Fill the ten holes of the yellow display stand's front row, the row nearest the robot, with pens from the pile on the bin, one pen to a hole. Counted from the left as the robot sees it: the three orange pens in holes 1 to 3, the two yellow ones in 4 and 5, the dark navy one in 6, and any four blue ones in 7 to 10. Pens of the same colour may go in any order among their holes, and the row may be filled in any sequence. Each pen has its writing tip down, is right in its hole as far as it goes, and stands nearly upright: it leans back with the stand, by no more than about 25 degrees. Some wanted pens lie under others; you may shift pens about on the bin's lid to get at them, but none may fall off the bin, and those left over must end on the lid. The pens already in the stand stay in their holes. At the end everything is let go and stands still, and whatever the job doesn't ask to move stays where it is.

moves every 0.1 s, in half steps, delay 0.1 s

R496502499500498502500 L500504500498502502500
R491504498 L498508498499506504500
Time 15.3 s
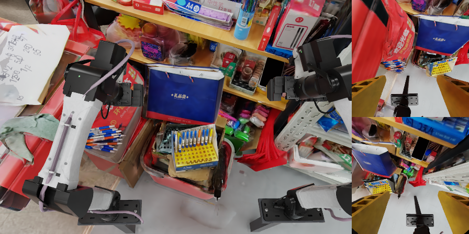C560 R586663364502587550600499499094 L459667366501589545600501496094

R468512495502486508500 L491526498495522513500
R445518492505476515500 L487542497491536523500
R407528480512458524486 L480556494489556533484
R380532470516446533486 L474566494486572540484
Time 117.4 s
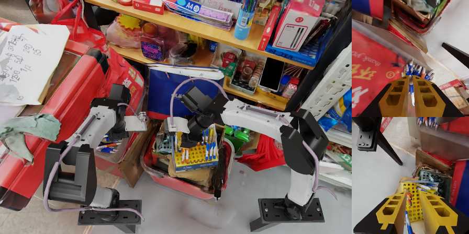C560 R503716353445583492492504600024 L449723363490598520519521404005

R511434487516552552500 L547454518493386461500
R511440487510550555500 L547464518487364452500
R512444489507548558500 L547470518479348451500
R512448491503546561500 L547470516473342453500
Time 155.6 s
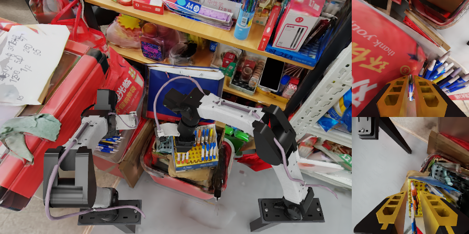C560 R501725348472592472484525596024 L439727373487590541512542410008

R505504497 L489528486493494504500
R504504499 L489528486493494504500
L489524486492494502507
L492516490494496501507
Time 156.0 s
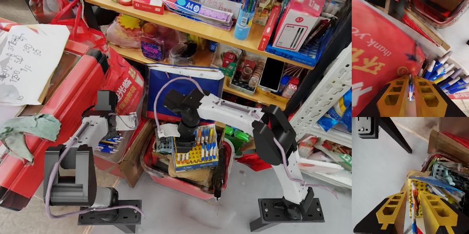C560 R502726348473592471484525595024 L438729372485591539512541410009

L497508495498498500505
L499504496
hold
hold
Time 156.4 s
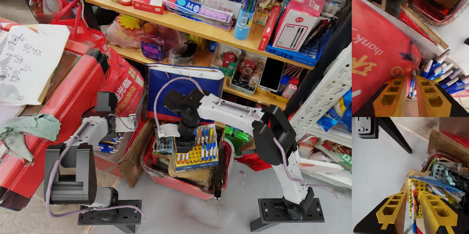C560 R502726348473592471484525595024 L437731371484591537513540409014

L500498500
L500496502502500500500
L500484502504500501500
L500474502508500500500
L502466498508500500500
L501458494506500499500
L502466491500502502500
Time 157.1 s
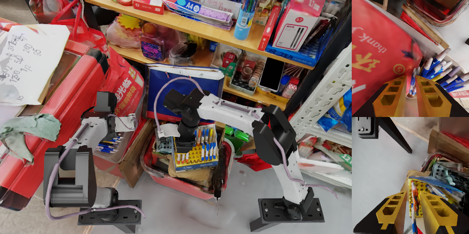C560 R502726348473592471484525595024 L437729371484591538514540410014

L503470497498506502500
L507472503495512505508
L511472504491518506508
L513476503487524507500
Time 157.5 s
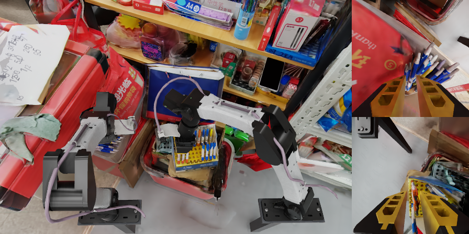C560 R502726348473592471484525595024 L437728366484593532513534407020

L515482501483526508500
L515488501483528506490
L515488501485528505490
L513486505491524504495
